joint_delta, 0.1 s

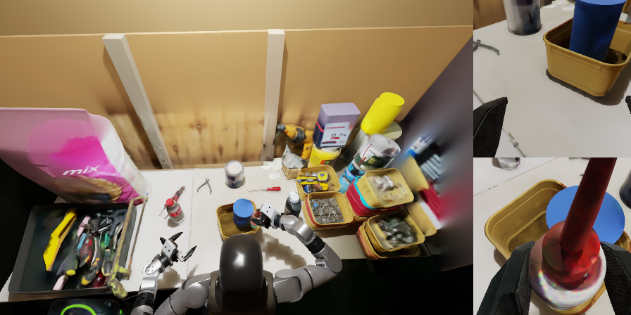R joints -39 -69 12 -31 75 52 17, 277 -63 200, 42 75 -51, 87 -50 0, 42. L joints 53 59 29 -22 -57 -15 -45, 184 222 155, 74 -61 -26, -63 -77 1, 82. Camera -86 24 1065, 62 0 -78, 1 -100 1

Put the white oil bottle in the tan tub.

R495504504504501503496488
